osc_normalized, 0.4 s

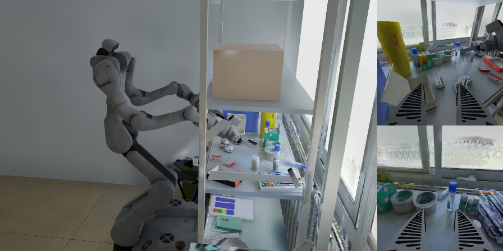R 559 -180 105, 88 7 -47, 7 -100 0, 70. L 359 163 137, 76 -51 -41, -56 -83 0, 78. Base. Camera 346 -1864 828, -9 94 -34, 100 9 0

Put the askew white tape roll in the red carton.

[0.000, 0.000, 0.000, 0.000, 0.000, 0.000, -0.17, 0.000, 0.000, 0.000, 0.000, 0.000, 0.000, -0.33, 0.118, 0.042, 0.000]
